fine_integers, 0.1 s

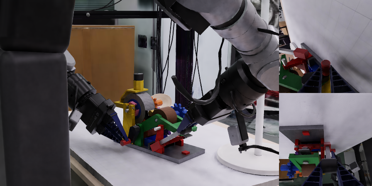R 279 -137 98, -21 67 -71, -95 -30 -1, 26. L 200 33 31, 39 -68 -62, -18 61 -77, 16. Camera -261 -909 385, 47 86 -21, 88 -48 0
27913,-13658,9802,-20546,15079,8397,2563,20036,3313,3130,-4877,25549,-11850,1556

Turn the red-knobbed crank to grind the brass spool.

28352,-15069,6736,-21546,15756,6993,0,20041,3315,3155,-4897,25541,-11853,0
